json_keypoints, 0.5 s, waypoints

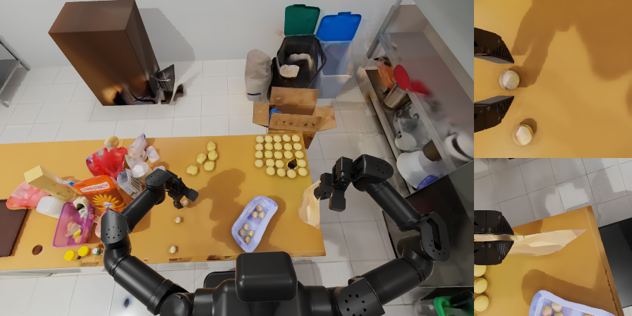R 393 -312 240, 0 0 -100, 27 96 0, 9. L 466 341 33, 0 0 -100, -83 56 0, 53. Camera 53 54 1228, 49 0 -87, -4 -100 -2
{"right": {"points": [392.9, -311.9, 359.8, 389.1, -326.0, 239.8, 396.9, -298.4, 239.7]}, "left": {"points": [465.6, 341.4, 153.1, 435.7, 361.5, 33.0, 496.1, 320.9, 33.2]}}

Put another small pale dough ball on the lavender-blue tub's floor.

{"right": {"points": [392.7, -312.3, 360.2, 390.1, -322.3, 240.2, 395.5, -303.0, 240.2]}, "left": {"points": [465.5, 342.5, 138.1, 448.9, 353.9, 18.2, 481.6, 331.5, 18.1]}}
